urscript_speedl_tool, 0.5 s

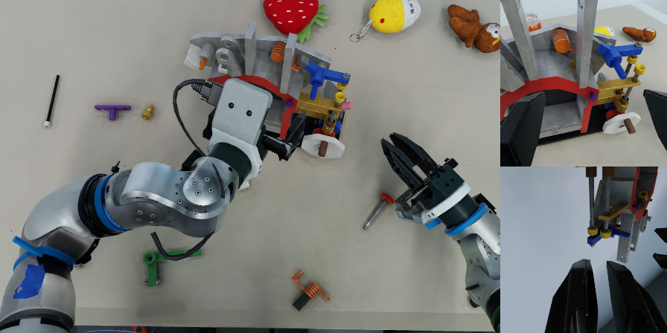R 191 514 233, -62 -8 78, -78 -2 -63, 15. L 27 460 259, 45 35 82, 89 -5 -46, 73. Camera 663, 0 93 36, 100 0 0

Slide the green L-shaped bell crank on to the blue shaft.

speedl(in_tool([0.000, 0.000, 0.000, 0.00, 0.00, 0.00]), a=5) # right
rq_move(209) # right
speedl(in_tool([-0.006, -0.112, -0.073, -0.40, 0.23, 0.08]), a=5) # left
rq_move(0) # left
